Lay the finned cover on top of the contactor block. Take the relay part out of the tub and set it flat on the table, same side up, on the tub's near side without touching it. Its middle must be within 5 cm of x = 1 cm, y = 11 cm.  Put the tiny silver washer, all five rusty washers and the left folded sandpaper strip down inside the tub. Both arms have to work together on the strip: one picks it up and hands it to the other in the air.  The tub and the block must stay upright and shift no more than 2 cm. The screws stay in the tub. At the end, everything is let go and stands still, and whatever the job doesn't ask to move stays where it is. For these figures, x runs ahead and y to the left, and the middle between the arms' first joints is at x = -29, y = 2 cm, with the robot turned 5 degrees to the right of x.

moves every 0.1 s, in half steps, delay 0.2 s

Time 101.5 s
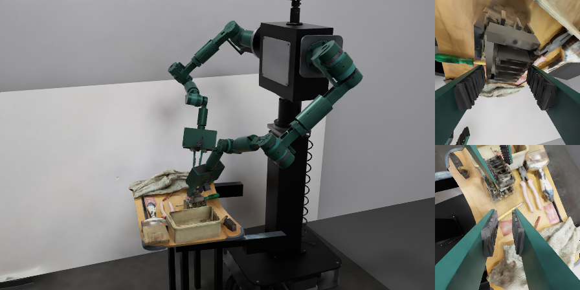C521 R475700717489588454401492508019e456618815 L473717686461585536428497431055e544631606

L498508499
L500508500
L500500500
L500500500
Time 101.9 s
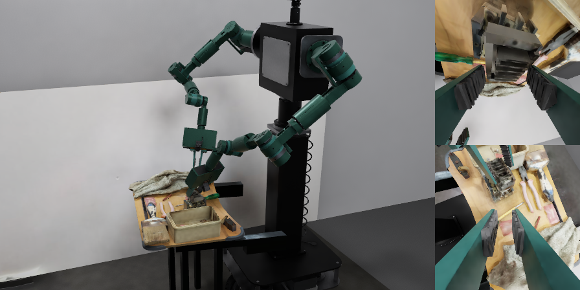C521 R475700717489588454401492508019e456618815 L473717687461584537427496431055e541628606

L501502498
L501498498
hold
hold
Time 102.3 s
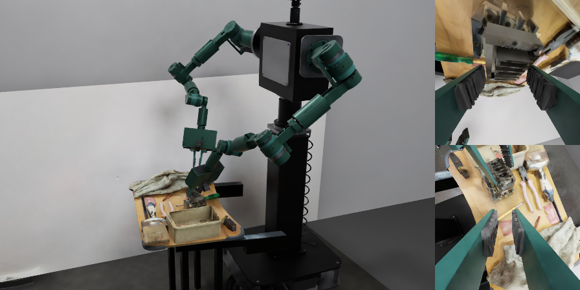C521 R475700717489588454401492508019e456618815 L473717687461584537427496431055e541628606

hold
hold
L500500500500500500514
L500500500500500500514
L501484498500500500509
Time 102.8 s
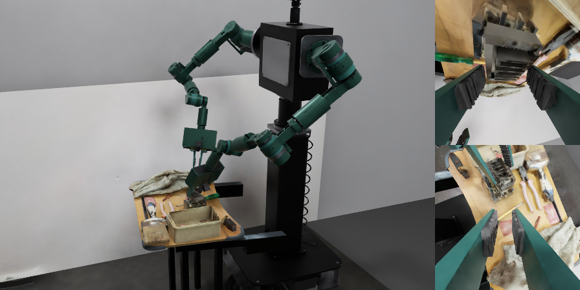C521 R475700717489588454401492508019e456618815 L473717687461584537427496431056e540627606

L503468497e481476478
L511444476e482466446
L515422454
L524436419
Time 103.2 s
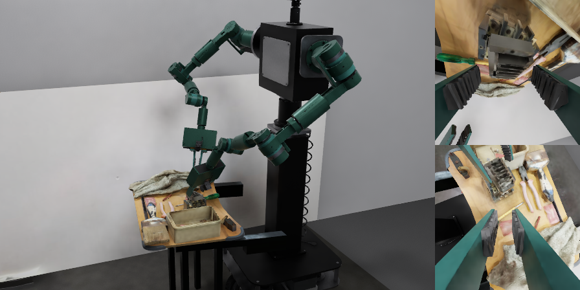C521 R475700717489588454401492508019e456618815 L475714685462585536428497431068e540625602

L531450400
L535462394
L533464399
L522474429e523466432
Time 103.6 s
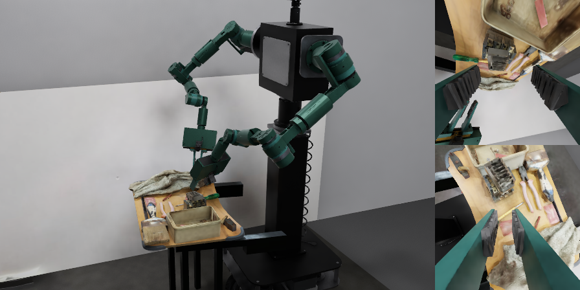C521 R475700717489588454401492508019e456618815 L480701669462585536428497431068e542619583

L513484454e512472457
L505490481
L501496496
hold
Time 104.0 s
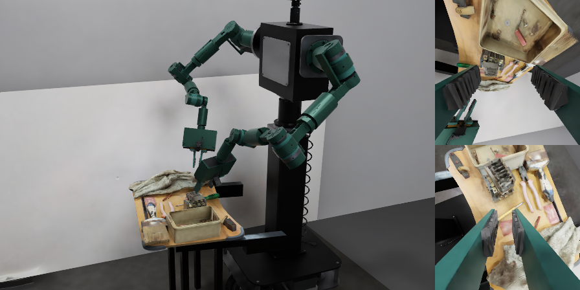C521 R475700717489588454401492508019e456618815 L484696655461585535428496430068e547614569

hold
hold
hold
hold
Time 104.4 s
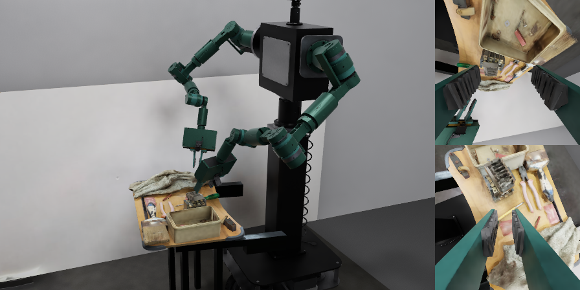C521 R475700717489588454401492508019e456618815 L485696655461585535428496430068e548613569

hold
hold
hold
hold
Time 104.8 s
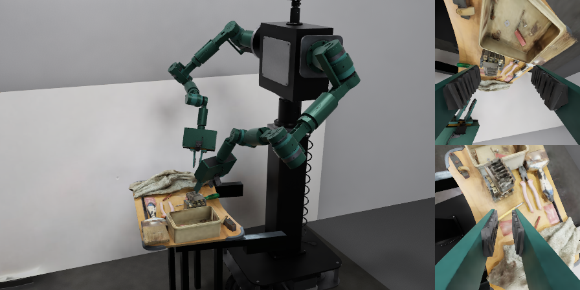C521 R475700717489588454401492508019e456618815 L485696655461585535428496430068e547613569

hold
hold
hold
hold
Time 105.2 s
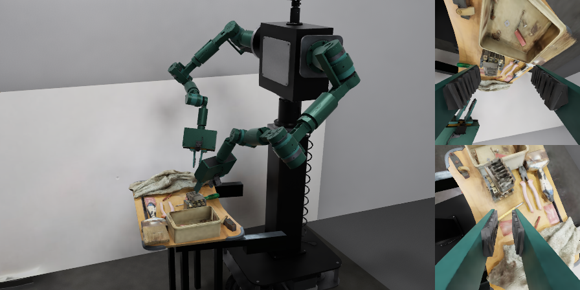C521 R475700717489588454401492508019e456618815 L485696655461585535428496430068e547613569

done
